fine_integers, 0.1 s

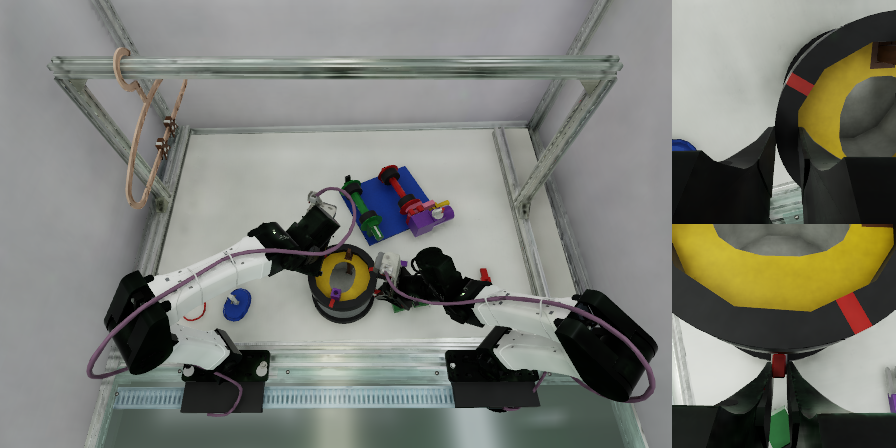R 165 -58 66, 24 83 -50, 96 -28 -1, 12. L 217 97 132, 48 -15 -87, -33 -94 -2, 17. Camera -167 16 969, 51 3 -86, -1 -100 -4
16488,-5769,6571,-18410,-13768,-10543,1198,21744,9663,13200,29292,-5101,7869,1742

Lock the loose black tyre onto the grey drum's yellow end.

16531,-5776,6578,-18442,-13736,-10557,0,22419,9077,13282,28414,-7375,7542,320
